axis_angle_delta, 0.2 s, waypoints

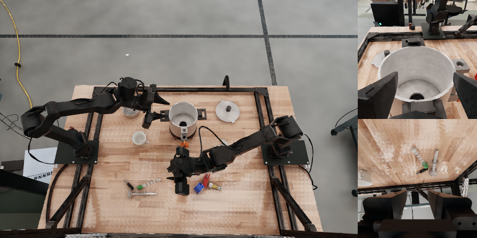R -126 46 133, -4 77 -63, -100 2 8, 35. L 118 59 240, -6 -94 -35, -100 7 -1, 55. Camera -313 0 1017, 45 1 -89, 0 -100 -1

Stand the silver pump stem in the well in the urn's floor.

right position: -3.6 2.6 -4.7; rotation: -0.73 -0.59 0.34 4.3; gripper: 2.9
left position: 0.1 0.1 -0.1; rotation: 0.75 -0.65 0.13 0.2; gripper: 5.5
